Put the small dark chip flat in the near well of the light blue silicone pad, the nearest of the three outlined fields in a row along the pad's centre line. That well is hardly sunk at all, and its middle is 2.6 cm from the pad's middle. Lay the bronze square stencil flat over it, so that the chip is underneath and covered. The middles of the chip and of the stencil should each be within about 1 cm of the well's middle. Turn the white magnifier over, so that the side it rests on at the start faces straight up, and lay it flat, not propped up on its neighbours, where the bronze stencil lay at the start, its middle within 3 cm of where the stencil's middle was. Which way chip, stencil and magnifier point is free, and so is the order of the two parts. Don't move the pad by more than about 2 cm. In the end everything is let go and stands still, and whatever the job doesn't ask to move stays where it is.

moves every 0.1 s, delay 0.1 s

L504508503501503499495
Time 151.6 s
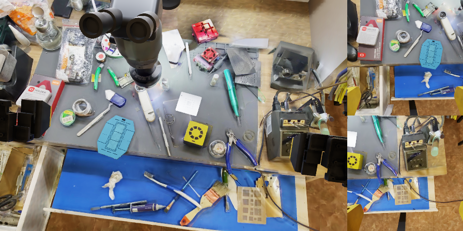C568 R563614282506588547599500487094 L427613300507588547599499486095

L508517506503507498495
L514528510504512497486
L519530513508516496489
L520523515510516496494
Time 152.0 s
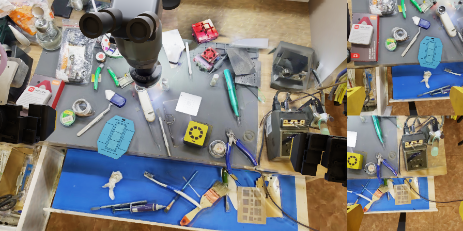C568 R563614282506588547599500487094 L429624302512589544598497480080

L522522518512518496489
L524522520513519495489
L523521518513518495494
L523522519513519495489
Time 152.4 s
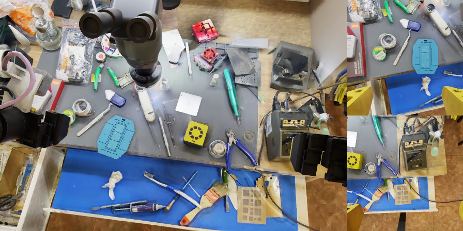C568 R563614282506588547599500487094 L434636305522586546594494466069

L524521520514520495489
L523519519513519495494
L524522519512519495489
L525526520512520495489
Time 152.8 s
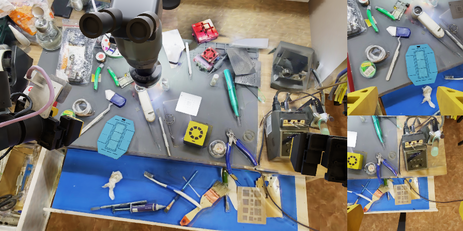C568 R563614282506588547599500487094 L439645310533581549587494451054

L524526518511519495494
L524528517511519494489
L525526519512520494489
L524524517511519494494
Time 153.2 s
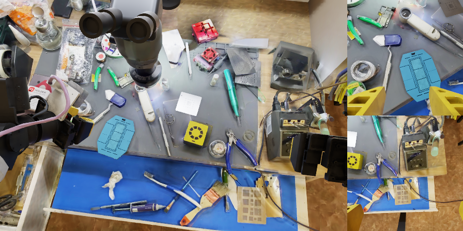C568 R563614282506588547599500487094 L444656314544576547578494438038

L525525517511520494489
L526526517512520494489
L525524516511519494494
L525525516509516495500
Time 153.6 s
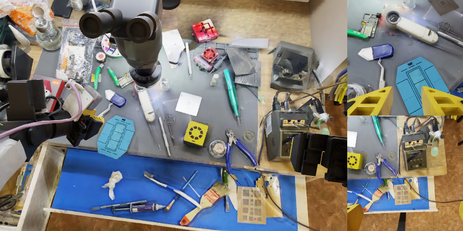C568 R563614282506588547599500487094 L450668319554572544567495426028

L524521516509513495500
L522518514508510496500
L517511509506507496500
L514508508504505497500
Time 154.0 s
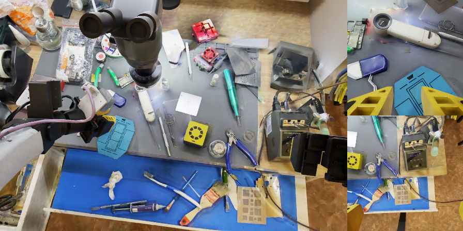C568 R563614282506588547599500487094 L455675323559568542560498420028

L513507507503504497500
L514510506502503497500
L513509505501503498500
L511506505501502498500
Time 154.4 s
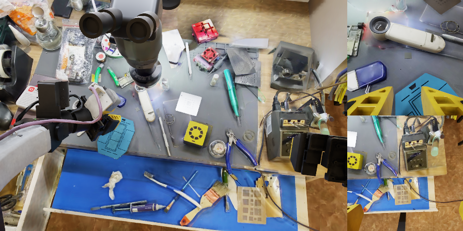C568 R563614282506588547599500487094 L458678326561567543558500418028

L509506505
L508506505
L507506506
L507505505
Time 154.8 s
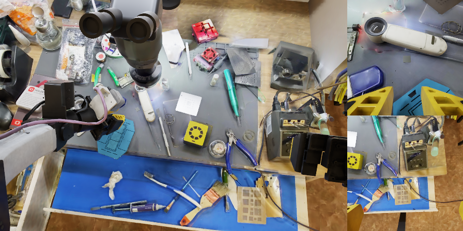C568 R563614282506588547599500487094 L460680326561567542557500418028

L505502505
L504499504
L503498504
L503498504
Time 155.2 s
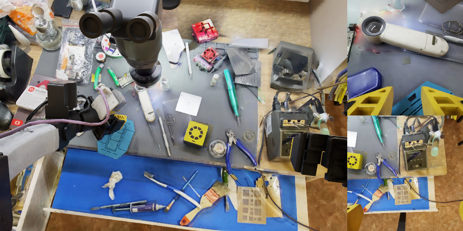C568 R563614282506588547599500487094 L460681327562566542557499418028

L503499503
L503499503
L503499503
L503499503
L503499502
L502499502
L502500502
L502500502
L502500502
L502499502
L501499502
hold
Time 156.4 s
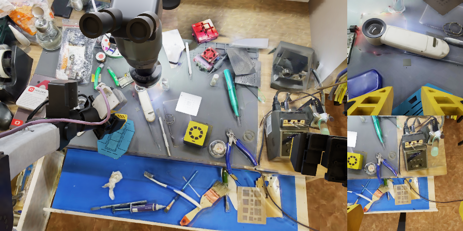C568 R563614282506588547599500487094 L461681327562566543557499418028

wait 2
L503501502
L505502503
L507503504
L507503505
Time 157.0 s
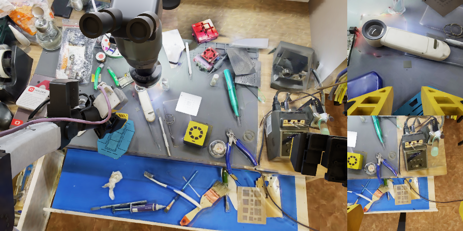C568 R563614282506588547599500487094 L462682328562566542557499418028

L507503506500499500495
L507503506500499500495
L507503506
L506503506
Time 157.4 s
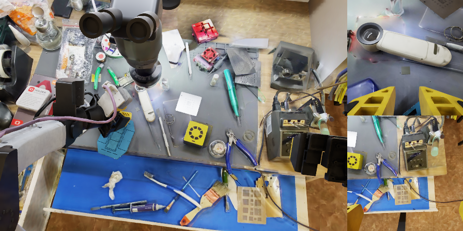C568 R563614282506588547599500487094 L464683329563566541556498417023

L505503506
L506503506
L506503506
L507503506
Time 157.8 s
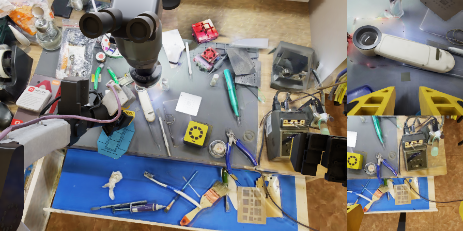C568 R563614282506588547599500487094 L466684331563566541557498418023

L506503506
L506503507
L506503507
L506503507
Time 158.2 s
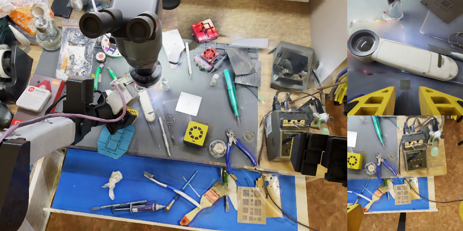C568 R563614282506588547599500487094 L468685332563566541557498418023

L505505505
L505506504
L503507503
L501506503
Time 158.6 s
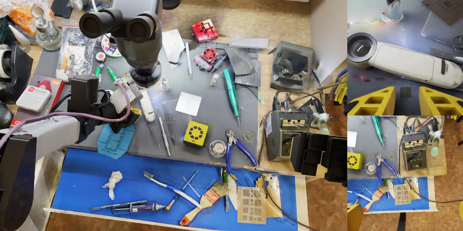C568 R563614282506588547599500487094 L470687333563566541557498418023

L500506503
L500506503
L500507502
L499508500
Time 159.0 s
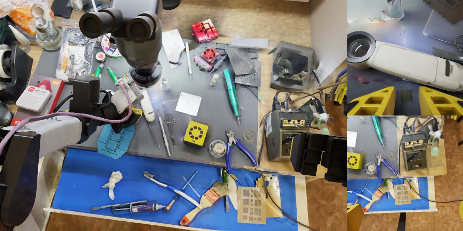C568 R563614282506588547599500487094 L471688334563565542557499418023

L499510499
L499512497
L498514496497499502500
L498516495497499502500
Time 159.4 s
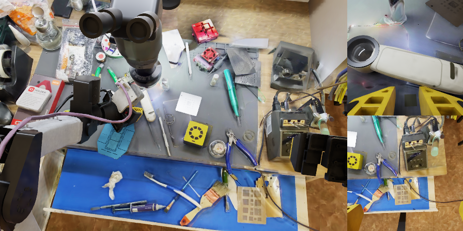C568 R563614282506588547599500487094 L471688335563564544557501418023

L498517494496499502500
L500500500500500500500
L500500500
hold
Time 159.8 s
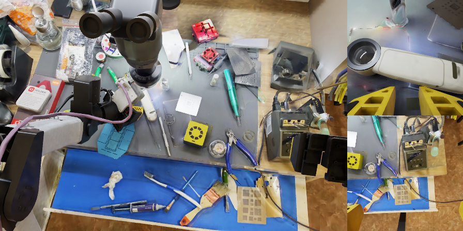C568 R563614282506588547599500487094 L471688336564563545557501418023

hold
hold
hold
L499501497
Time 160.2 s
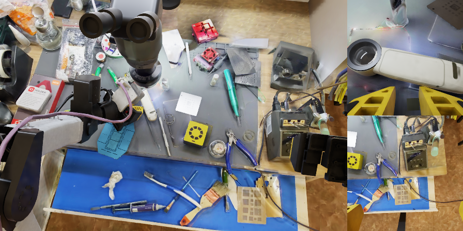C568 R563614282506588547599500487094 L471688336564563544557501418023

L498501495498499500500
L498501494498498500500
L497502492497498501500
L497504491497498501500
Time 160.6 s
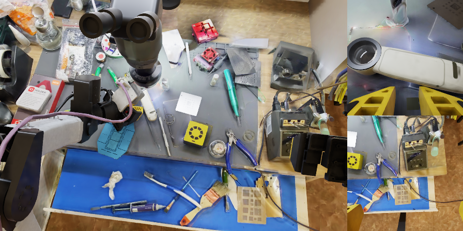C568 R563614282506588547599500487094 L471688336563563544557500418023

L497505491497498501500
L497505491497498501500
L497505491497499501500
L497505491497499501500
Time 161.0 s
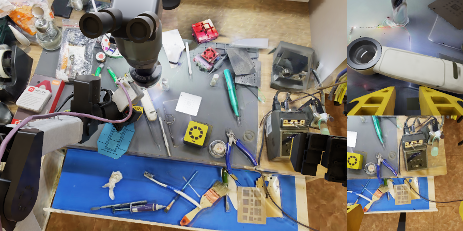C568 R563614282506588547599500487094 L471688336563563545557500418023

L497505491497499501500
L497505491497499501500
L497505491497499501500
L497505491497499501500
L497505491497499501500
L497505493497499501500
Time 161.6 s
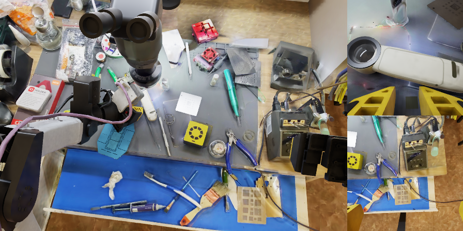C568 R563614282506588547599500487094 L471688335563563545558500418023

L498505494497499501500
L498505495
L498505495
L498505496
L498505496
L498505495
L498505495
L498505495
L498505496
L498505496
L498505496
L498504496
L498504496
L498504496
L499504497
L499504497
L499504497498500501484
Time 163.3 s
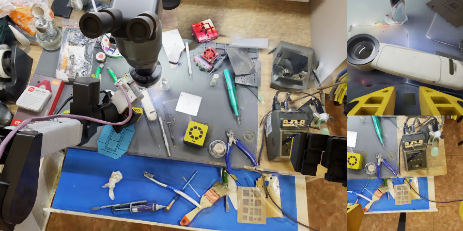C568 R563614282506588547599500487094 L471688335563563545558500419023

L499504497498500501484
L499504497498500501493
L499503497
L499504497
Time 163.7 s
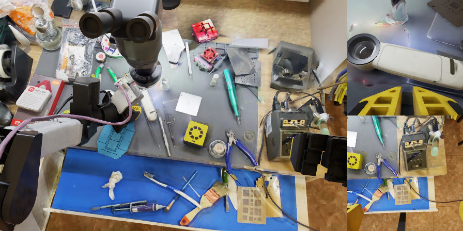C568 R563614282506588547599500487094 L470688335563564545558500419011

L499504497
L500503497
L499504497
L499504497
L500503497
L499503497
L500504497
L499504497
L499503497
L500504497
L499504497
L499503497
L499504497
L500503497
L499503497
L499504497
L500504497
L499504497
L499504497
L499503497
L499503497
L499504497
L499503497
L499504497
L500504497
L499504497
L498501494
L497498492
L494493487
L492488485
L488484480500499500500
L484480478502497499500
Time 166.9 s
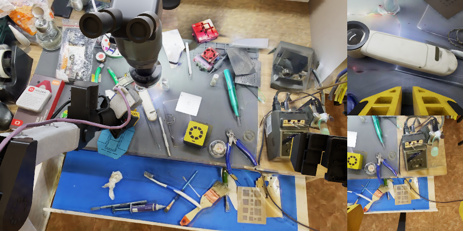C568 R563614282506588547599500487094 L469688328561567541559496419011

L479478477504495499500
L477479477505494499500
L478481479506496498500
L480484481507498498500
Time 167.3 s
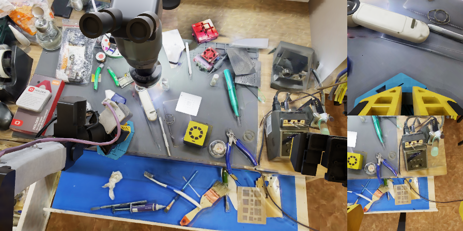C568 R563614282506588547599500487094 L462685315558569544563495423011

L487486492507500498500
L491487493507502498500
L493486494508503498500
L492486492507503497500
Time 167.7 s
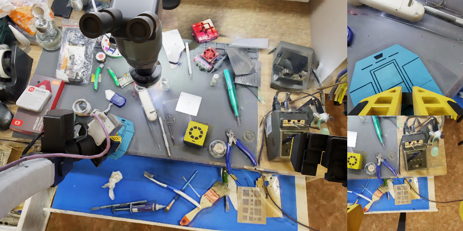C568 R563614282506588547599500487094 L457685309556569545566495425011

L495486495507504497500
L497489499508504497500
L499491500507504497500
L499492501507504497500
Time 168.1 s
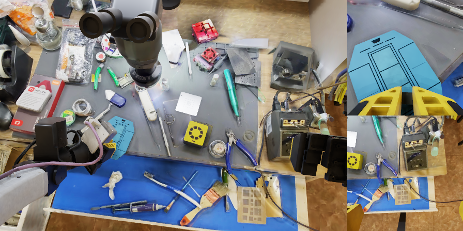C568 R563614282506588547599500487094 L454686304556570545566494425010

L500489506509504497500
L501490508509504497500
L502492509509504497500
L502494509508503498500
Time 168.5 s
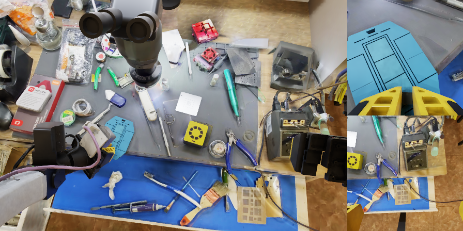C568 R563614282506588547599500487094 L454687303557569545566495425010

L502494509508503498500
L502494509507503498500
L502494509506503498500
L502494509506503498500
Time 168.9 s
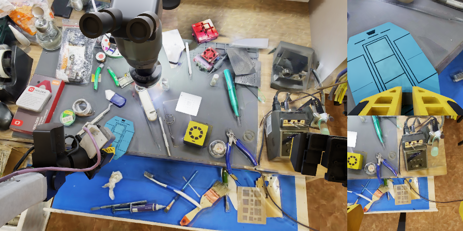C568 R563614282506588547599500487094 L454687303557568546565496424010

L502494509506503498500
L502494509506503498500
L501494509506502498500
L501494508505502498500
L501494508505502498500
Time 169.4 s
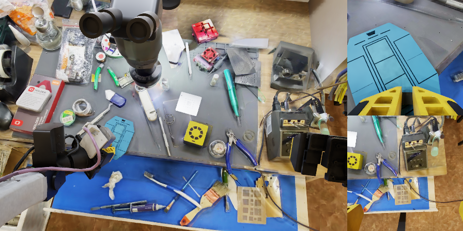C568 R563614282506588547599500487094 L454687304557568546565496424010

L501494508505502498500
L501494508505502498500
L501494508505502498500
L501494508505502498500
L501494508505502498500
L501494508505502498500
L501494507505502499500
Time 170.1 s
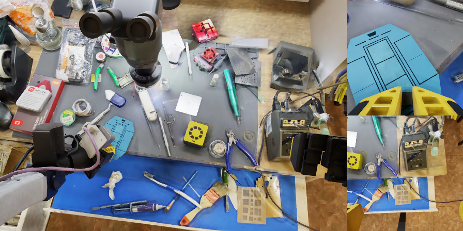C568 R563614282506588547599500487094 L454687304558567547565497424010

L502494506504502499500
L502494505503501499500
L502495504
L502495504
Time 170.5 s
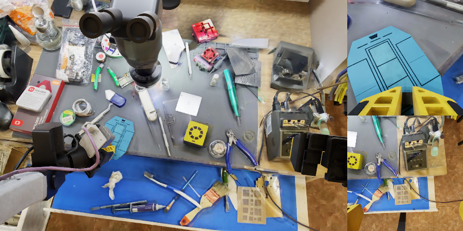C568 R563614282506588547599500487094 L454687305559566547564498423010

L502495504
L501495504
L501495504
L502496504
L501496504
L502495505
L502495506
L502495508
L502495509
L502495509
L502495507
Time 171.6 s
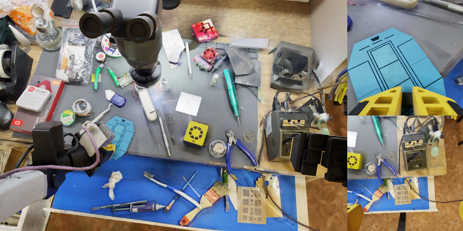C568 R563614282506588547599500487094 L454687306559566547564498423010

L502495506
L502495505
L502494505
L502495505
L502495505
L502494505
L503495505
L502494505
L502495505
L502494505
L502495505
L502495505
L502495505
L502495505
L502495505
L502495505
L502496503
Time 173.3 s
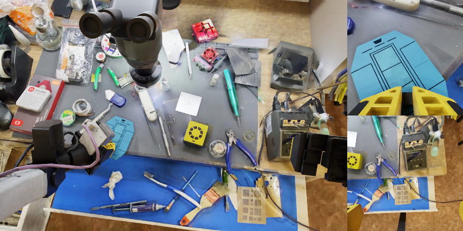C568 R563614282506588547599500487094 L454686307559565548564499423010

L502498501
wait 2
L501501498
L501502497
L501501497
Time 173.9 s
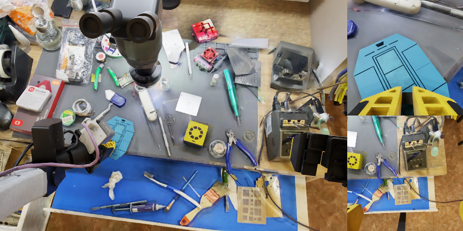C568 R563614282506588547599500487094 L454685307559565549564499423010

L501502497
L501502496
L501503496
L501503496
L501503496
L501503495
L501503495
L501503495
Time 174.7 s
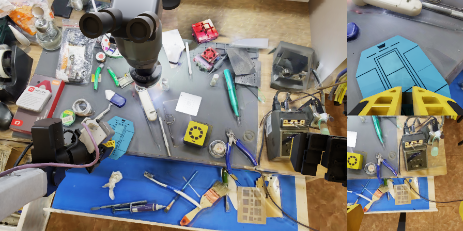C568 R563614282506588547599500487094 L454685308559564549564500423010

L501503496
L501503496
L501503496
L501503496
L501503496
L501503496
L501502497
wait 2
